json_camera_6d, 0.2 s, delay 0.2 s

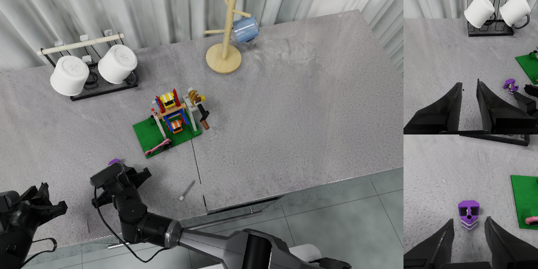R -235 109 730, -43 -35 83, 83 -51 22, 40. L -366 127 580, -16 -51 85, 98 -19 7, 18. Camera 759, -1 -40 -92
{"right": {"position": [-0.235, 0.109, 0.730], "rotation": [-0.347, -0.783, -0.515, 0.832, -0.511, 0.216], "gripper": 0.040}, "left": {"position": [-0.366, 0.127, 0.580], "rotation": [-0.128, -0.839, -0.530, 0.979, -0.192, 0.067], "gripper": 0.018}}

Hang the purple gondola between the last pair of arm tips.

{"right": {"position": [-0.241, 0.108, 0.752], "rotation": [-0.350, -0.785, -0.512, 0.830, -0.513, 0.220], "gripper": 0.040}, "left": {"position": [-0.366, 0.128, 0.580], "rotation": [-0.128, -0.838, -0.530, 0.979, -0.192, 0.067], "gripper": 0.018}}
